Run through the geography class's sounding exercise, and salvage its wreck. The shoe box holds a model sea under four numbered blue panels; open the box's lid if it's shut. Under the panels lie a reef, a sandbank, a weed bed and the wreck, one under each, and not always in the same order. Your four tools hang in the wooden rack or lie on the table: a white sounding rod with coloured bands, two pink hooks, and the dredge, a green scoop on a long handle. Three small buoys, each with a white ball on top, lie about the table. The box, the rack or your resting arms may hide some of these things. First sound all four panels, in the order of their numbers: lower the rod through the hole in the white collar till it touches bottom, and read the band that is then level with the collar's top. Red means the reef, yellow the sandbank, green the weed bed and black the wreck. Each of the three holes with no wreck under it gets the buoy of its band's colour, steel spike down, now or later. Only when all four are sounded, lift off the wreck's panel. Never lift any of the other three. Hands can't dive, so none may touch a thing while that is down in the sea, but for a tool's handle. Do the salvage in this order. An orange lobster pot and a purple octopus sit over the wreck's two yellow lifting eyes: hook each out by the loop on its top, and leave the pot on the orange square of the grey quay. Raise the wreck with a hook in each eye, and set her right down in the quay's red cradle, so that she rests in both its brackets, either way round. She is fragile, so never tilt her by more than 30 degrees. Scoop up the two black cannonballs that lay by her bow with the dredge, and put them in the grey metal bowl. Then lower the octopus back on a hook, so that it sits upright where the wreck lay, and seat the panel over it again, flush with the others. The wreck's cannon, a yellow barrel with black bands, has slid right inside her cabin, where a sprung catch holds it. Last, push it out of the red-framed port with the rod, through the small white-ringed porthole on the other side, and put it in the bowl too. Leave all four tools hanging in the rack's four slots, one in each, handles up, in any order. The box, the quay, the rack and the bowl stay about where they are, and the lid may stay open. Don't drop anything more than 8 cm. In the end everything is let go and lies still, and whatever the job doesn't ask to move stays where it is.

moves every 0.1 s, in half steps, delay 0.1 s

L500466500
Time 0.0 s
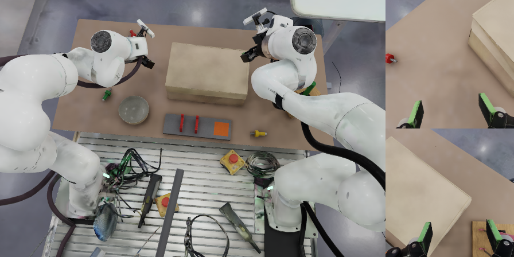C567 R559727428481582554581482556083e609652286 L452761439522587544581509442082e395650320

L500434500
L500410498
L500418496
L500424498
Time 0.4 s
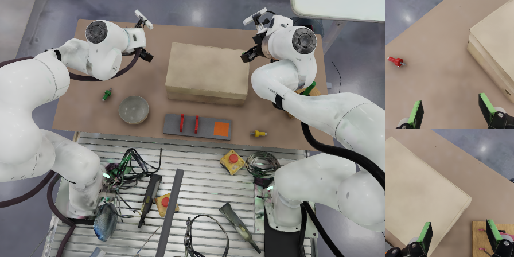C567 R559727428481582554581482556083e609652286 L452744439522587544581509442082e391651311

L500422498
L500452498
L500488498
L502510500
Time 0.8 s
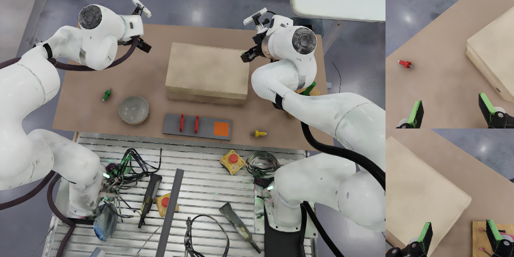C567 R559727428481582554581482556083e609652286 L452736439521588543581508442082e390652307

L502502502
hold
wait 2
L498504498498500500500e502500502
L494518496492498498500e504498508
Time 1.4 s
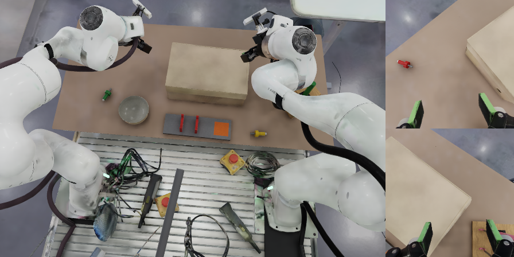C567 R559727428481582554581482556083e609652286 L452736439522588543581508442082e390652308

L488536493484494497500e509496516
L485552491476494493500e515494527
L487560485469494490500e518494535
L491566478463492486500e520494541
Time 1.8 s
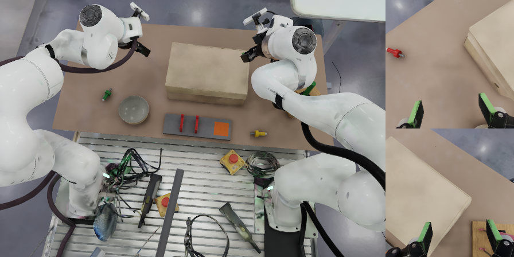C567 R559727428481582554581482556083e609652286 L450746436524593529584495446082e392651312

L498570470459492482500e522494547
L508568466457492476500e523496553
L518560463458492470500e521498555
L530550464460492464500e519500557
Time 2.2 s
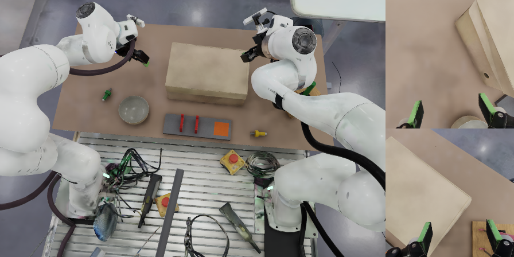C567 R559727428481582554581482556083e609652286 L451761428537593502585467459082e396650322

L540538468462492460500e517502559
L547524478466490456500e515504563
L550510491472488453500e513506561
L550498501475488451500e509508560
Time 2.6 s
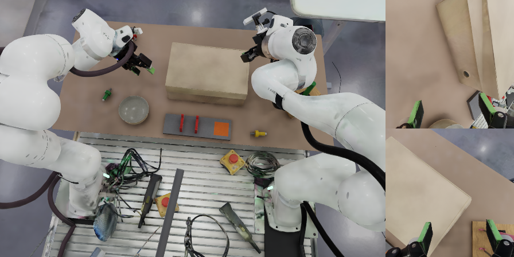C567 R559727428481582554581482556083e609652286 L460766422564575484572434478082e399651334

L549488513481486451500e507510558
L543482526488486455500e505512554
L536478532492484458500e502512546
L526476533494486464500e502512540
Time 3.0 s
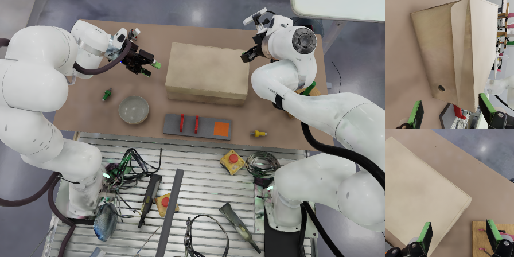C567 R559727428481582554581482556083e609652286 L469763426586549484548413493082e401653344

L518480533498486470500e500510532
L509484528501490480500e499508522
L505492518501494488500e499504514
L502496508e498502506
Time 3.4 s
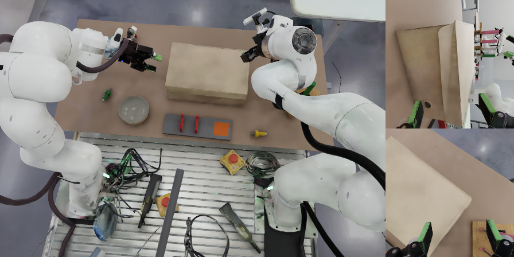C567 R559727428481582554581482556083e609652286 L471760431593534490534406497082e401655349

hold
hold
hold
hold
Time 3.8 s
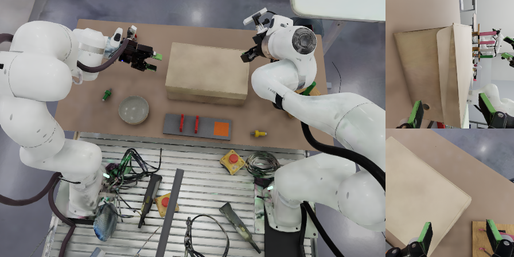C567 R559727428481582554581482556083e609652286 L472760431594534491534406497082e401655350

L506504502500498500494
L512508499500500500494
L516512499500500500490
L514510501500500500494
L514508501500498502490
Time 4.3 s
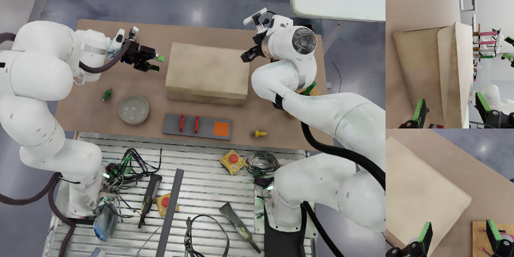C567 R559727428481582554581482556083e609652286 L474761431594533491533406497070e401655351

L514508499500500502494
L518510499500500500492
L518510499
L514508501
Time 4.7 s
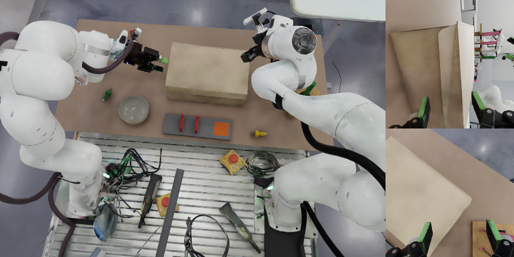C567 R559727428481582554581482556083e609652286 L477763430594534491533406497060e402656352

L512504501
L512502501
L516504499
L516506499
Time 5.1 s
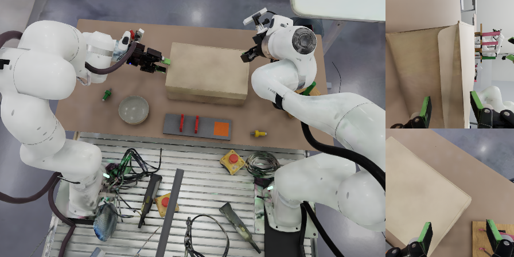C567 R559727428481582554581482556083e609652286 L480763430594534491533406497060e403656353

L510506501
L504504502
hold
hold
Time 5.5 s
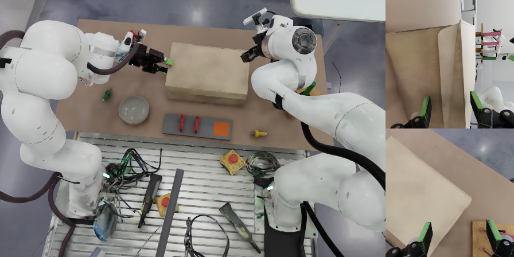C567 R559727428481582554581482556083e609652286 L481764430594534491534406497060e404656353

hold
L506500502
L510500499
L512500499
L510500499
L508500500
L510500499500498502500
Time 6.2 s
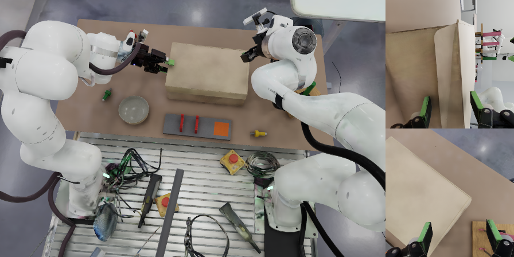C567 R559727428481582554581482556083e609652286 L483764430594534491534406497060e404656353

L500500500500500500500
L500500500
hold
hold
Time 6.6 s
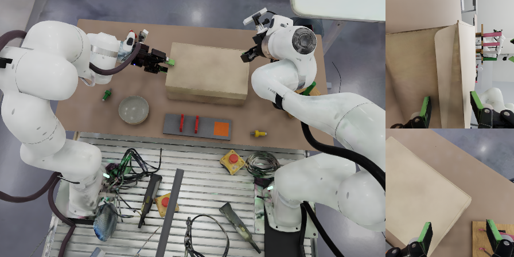C567 R559727428481582554581482556083e609652286 L483764430594534491534406497060e404656353

hold
hold
L500496500500500500493
L500492500500500500493
L502492500500500500460
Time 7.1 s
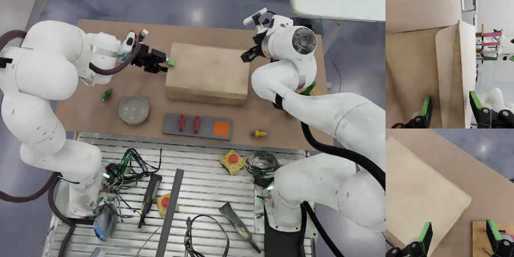C567 R559727428481582554581482556083e609652286 L482764430594534491534406497053e404656353

L506490498500500500460
L508490498500500498460
L508496496500500498460
L510498495498500498460
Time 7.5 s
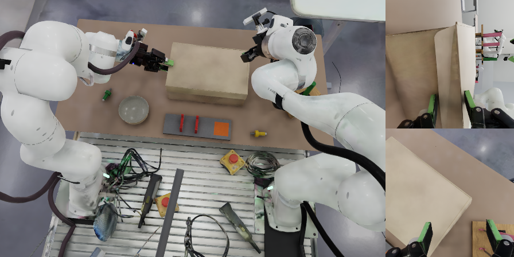C567 R559727428481582554581482556083e609652286 L482763431593535491535406497043e404656352

L510498495498500498460
L510498495498500498460
L510498495
L510498495
L510498495
L510498495
L510498495
L510498495
L510498495
L510498495
L510498495
L510498495
L510498495
L510498495
L510484495484500501490
L510468493468500502490
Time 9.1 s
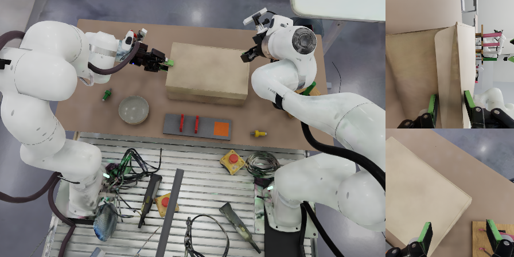C567 R559727428481582554581482556083e609652286 L482763430593535491535406501041e403656352

L510456495460502502460
L510448497462502500464
L510452503462502502464
L510456507462500502464
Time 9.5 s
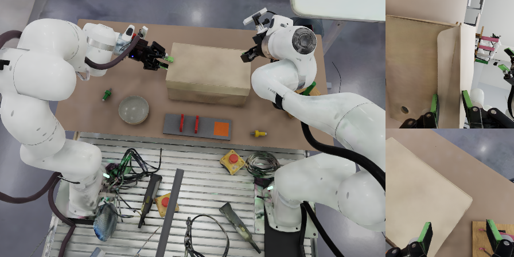C567 R559727428481582554581482556083e609652286 L482755430592533481537411527036e403656352

L511458511462500502490
L511462513464500502490
L511464515464500502490
L511464519462500502490
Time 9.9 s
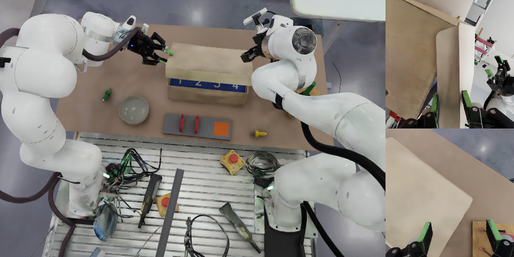C567 R559727428481582554581482556083e609652286 L482748432592528472539423550035e403657355

L511464521462500502490
L511468523462500504490
L511470525464500504490
L512470529462500504490
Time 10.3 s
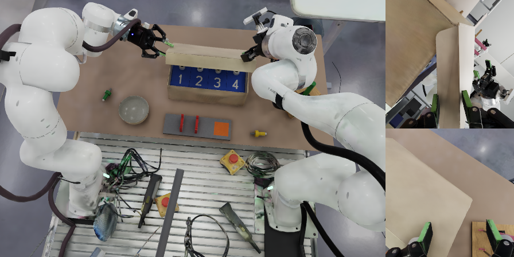C567 R560725430480581556581482555082e609652286 L483742436591522464541442570036e403660362

R497514490 L512468531458500502490
R497520486 L510460536458498502464
R495524484494498498500 L506456538458498502463
R493526482494498498500 L504452542458496502461
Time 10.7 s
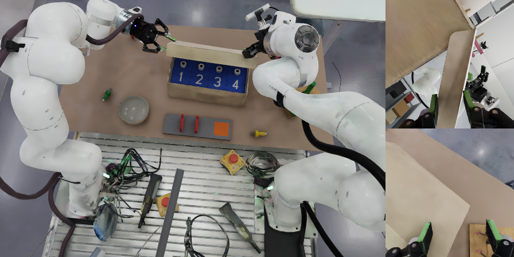C567 R560723431480580557582481555082e609652286 L484740441590516460544462581041e404665369

R493530480494498496500 L504454544456496500460
R491532478492496496500 L502456546456496500460
R493534476492496496500 L503458548456496500460
R488558461486494495500 L501466550460498502460
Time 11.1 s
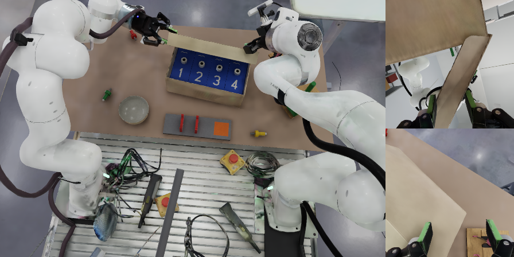C567 R561720433480579559582481554082e609652286 L486736447590507456544485588046e404670376

R488552461488496495500 L499466552454496502460
R489568452484494493500 L501472552458496502460
R486554459490496497500 L497474548460494500460
R500486508506502502500 L500500500500500500468
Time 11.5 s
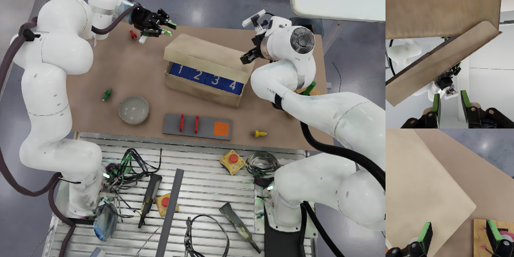C567 R558727428480582554581482556083e609652286 L485733454591498458542512590027e404675381

R506496504 L500500500500500500500
L495504488492500506506
L502490504492498498511
L500500502500500500516
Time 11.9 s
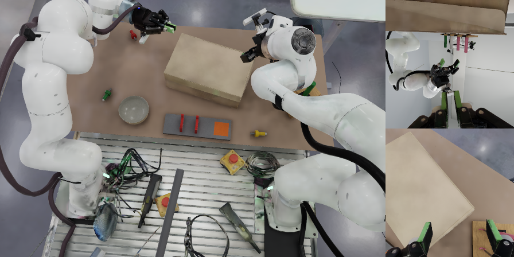C567 R559727428481582554581482556083e609652285 L485734454590498457542512590021e404675382

L498500502500500500505
L498498500
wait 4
R525498489492490494500 L498508496514502497500
R553498479483480489500 L494516494530502494500
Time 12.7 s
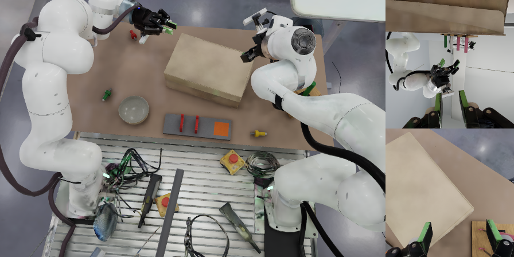C567 R560727428482583553579480558083e610652285 L485734454590498457543508590026e404675382

R571492470477474487500 L494520494536504492505
R563490471479474487500 L494520494534504492505
R559496471481476485500 L494522494534504492506
R561496473481476485500 L494522496534502494500
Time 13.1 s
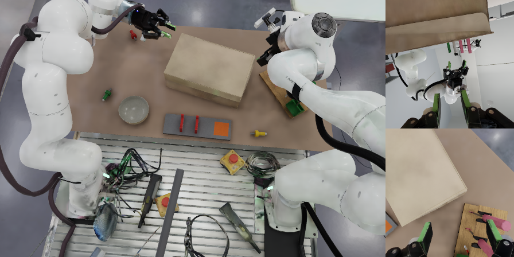C567 R575727422483591537565482574083e615653284 L483738452589504455545483587032e404675381

R563494471479476487500 L494522494534504494500
R563494471479476487500 L494520492536504494500
R563494473479474487500 L494522494536504492506
R561496473479474487500 L494522494534502492506
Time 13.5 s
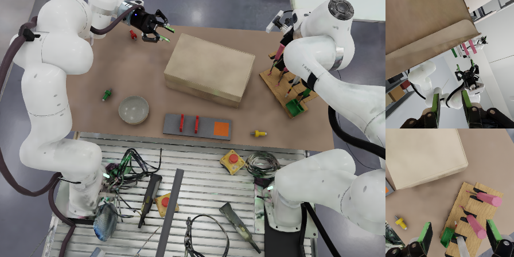C567 R588726417488597521550487586083e617653285 L482742451588511454546459579036e404674380

R561494473479476487500 L494522492534502492506
R563494473481476485500 L494522492534504494500
R563496473481476485500 L494520492534504494500
R561496475481476487500 L494520494534504494500
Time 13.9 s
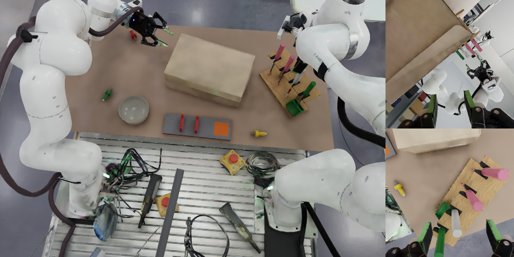C567 R602725411497600506533495594083e617652287 L480746450588518455545438564042e404672379

R535496484488486493500 L496514496520502497500
R510496495496496498500 L496514496520502497505
L496518496530502492505
L494522492536502492506
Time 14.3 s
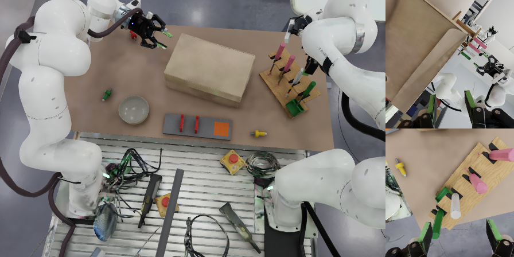C567 R606725409500600501527499596083e617652289 L479749449588522457544425550047e404671377

L494520492536502492500
L494520494534504494505
L494522494534504494500
L496522494534504492500
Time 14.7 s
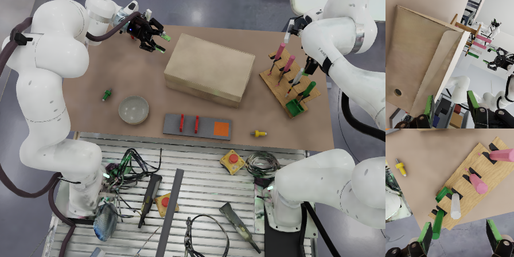C567 R606725409500600501527499596083e617652289 L477753448588528461540413528053e403669374

L496520494534502492500
L496518494532502492505
L496516494528502495505
L498512496522502495500
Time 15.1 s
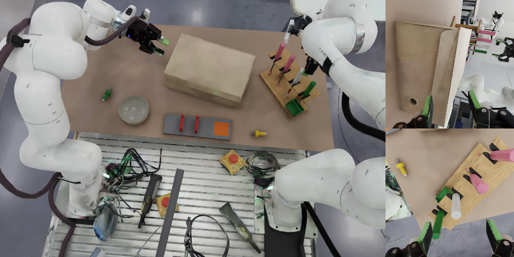C567 R606725409500600501527499596083e618652289 L476757447588532466536407505058e403667372

L498512498522502495500
L498514498524502495500
L498512498522500495500
L500506498512500497500
